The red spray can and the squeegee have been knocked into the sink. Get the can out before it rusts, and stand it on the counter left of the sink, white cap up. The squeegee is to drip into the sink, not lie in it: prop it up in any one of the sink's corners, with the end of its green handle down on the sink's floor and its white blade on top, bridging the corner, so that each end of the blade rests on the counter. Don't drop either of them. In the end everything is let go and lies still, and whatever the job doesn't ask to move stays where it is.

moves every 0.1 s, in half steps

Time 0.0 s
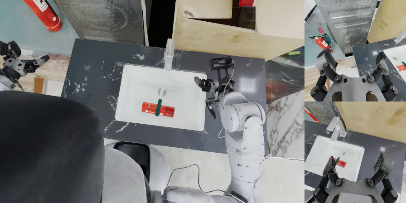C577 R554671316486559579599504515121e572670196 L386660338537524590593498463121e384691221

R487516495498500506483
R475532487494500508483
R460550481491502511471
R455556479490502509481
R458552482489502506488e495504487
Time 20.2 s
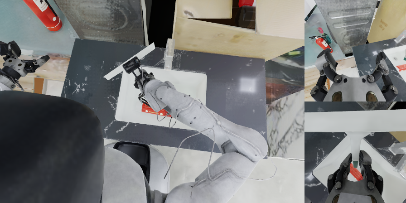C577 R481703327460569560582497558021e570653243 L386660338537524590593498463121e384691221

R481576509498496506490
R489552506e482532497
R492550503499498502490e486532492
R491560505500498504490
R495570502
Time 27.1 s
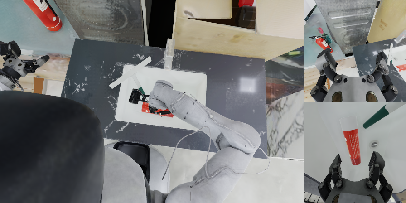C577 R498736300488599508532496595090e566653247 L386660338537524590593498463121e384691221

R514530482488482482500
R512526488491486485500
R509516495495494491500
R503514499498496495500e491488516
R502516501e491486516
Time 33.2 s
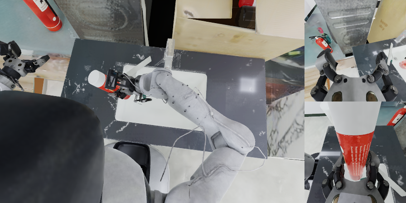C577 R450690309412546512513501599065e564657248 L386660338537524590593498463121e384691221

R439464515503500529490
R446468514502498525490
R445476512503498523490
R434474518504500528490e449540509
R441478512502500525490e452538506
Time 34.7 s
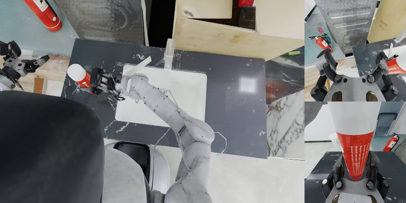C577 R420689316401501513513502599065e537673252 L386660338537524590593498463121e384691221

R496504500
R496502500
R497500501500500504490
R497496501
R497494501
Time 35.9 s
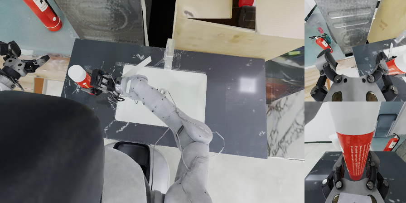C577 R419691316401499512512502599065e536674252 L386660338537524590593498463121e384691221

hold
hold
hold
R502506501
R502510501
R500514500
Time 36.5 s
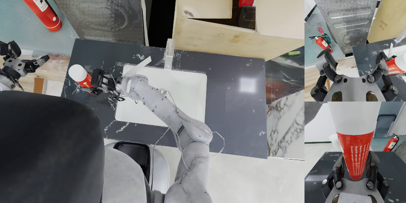C577 R420691316401499513513502599065e536674252 L386660338537524590593498463121e384691221

R497516497
R497516497
R499516497
R499516497
R497518497
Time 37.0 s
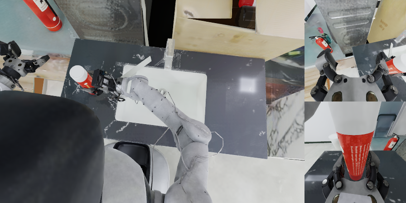C577 R420693316401499513513502599065e535675252 L386660338537524590593498463121e384691221

R497516497
R498516495
R500516496
R500518496
R499518497
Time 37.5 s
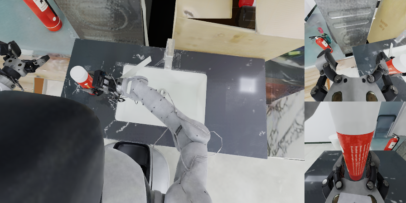C577 R419694316401497513513502599065e534675252 L386660338537524590593498463121e384691221

R500518496
R500516496
R500516496
R500516496
R500516496
R500500500500500500490
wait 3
R500502500500500500526
R500502500500500500526
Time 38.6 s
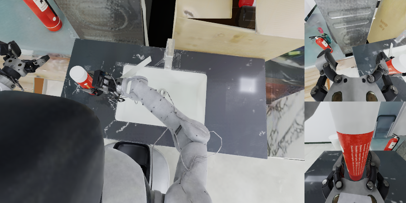C577 R419694316401497513513501599067e534675252 L386660338537524590593498463121e384691221

R500502500500500500523
R500502500500500500506
hold
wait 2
R519500497
R535500495
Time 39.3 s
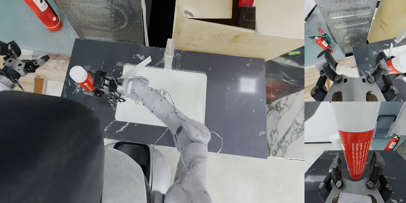C577 R420694316401497512512502599090e535675252 L386660338537524590593498463121e384691221

R559498494
R569494492498500499500
R547496496
R540474497
R546450493
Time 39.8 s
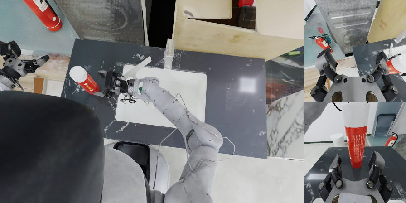C577 R434692314401498512512503599090e546673248 L386660338537524590593498463121e384691221

R552440496
R541444496
R519466495
R507486499
hold
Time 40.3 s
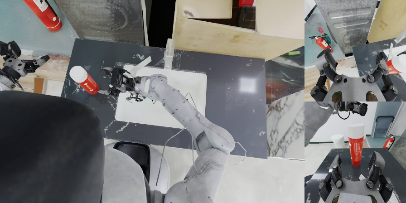C577 R440683313401498512512502599090e553670246 L386660338537524590593498463121e384691221

hold
hold
hold
hold
hold
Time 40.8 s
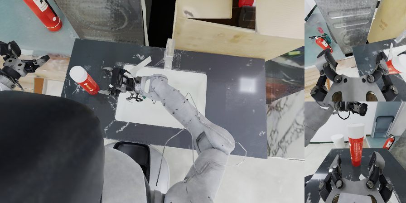C577 R440683313401498512512502599090e553670246 L386660338537524590593498463121e384691221

hold
hold
hold
hold
hold
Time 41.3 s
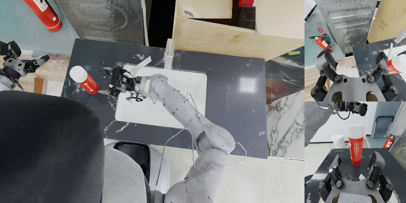C577 R440683313401498512512502599090e553670246 L386660338537524590593498463121e384691221

hold
hold
hold
hold
hold
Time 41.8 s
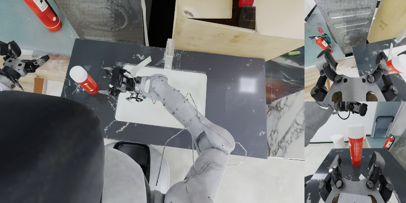C577 R440683314401498512512502599090e553670246 L386660338537524590593498463121e384691221

done
